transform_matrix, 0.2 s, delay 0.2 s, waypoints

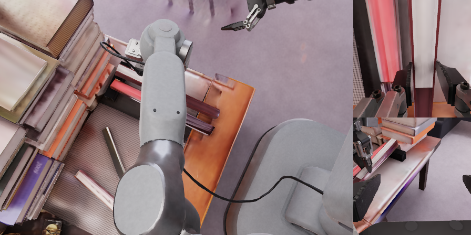R 416 -278 190, 76 52 -40, 57 -82 1, 100. L 456 -55 60, -3 0 -100, 11 -99 0, 28. Camera 289 194 965, 11 -20 -97, -88 -48 0
right matrix: 0.324 0.568 0.757 0.416 0.230 -0.823 0.519 -0.278 0.918 0.006 -0.397 0.190; gripper: 0.100
left matrix: 0.994 0.109 -0.026 0.456 0.109 -0.994 0.000 -0.055 -0.026 -0.002 -1.000 0.060; gripper: 0.028

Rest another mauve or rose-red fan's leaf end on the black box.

right matrix: 0.331 0.559 0.761 0.416 0.229 -0.829 0.510 -0.278 0.915 0.006 -0.402 0.190
left matrix: 0.994 0.108 -0.027 0.458 0.108 -0.994 0.001 -0.052 -0.027 -0.004 -1.000 0.047; gripper: 0.000
